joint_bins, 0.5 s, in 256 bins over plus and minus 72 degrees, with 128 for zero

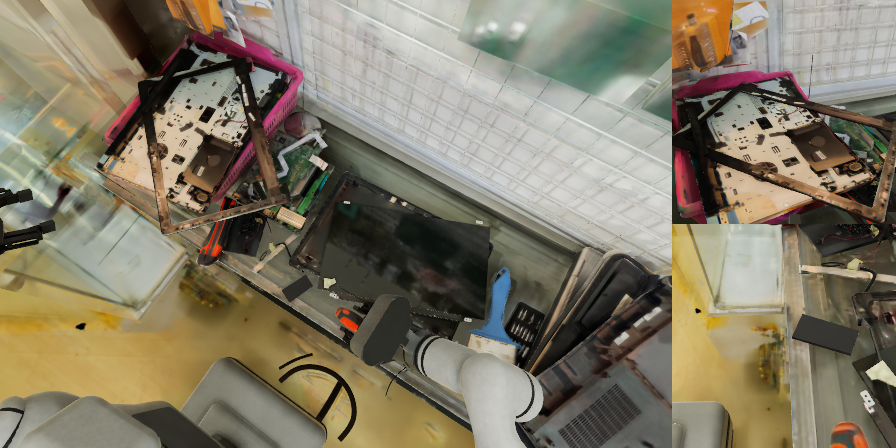R joints -118 -49 34 -70 -36 -68 102, 373 -148 28, 1 58 -82, 100 -3 0, 41. L joints 43 -57 -2 122 46 84 -180, 242 319 249, 80 -23 -55, -27 -96 0, 62. Camera 289 -170 775, 29 19 -94, 52 -86 -1

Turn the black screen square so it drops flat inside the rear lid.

131 139 128 129 133 130 145 169 140 183 121 125 142 97 78 124
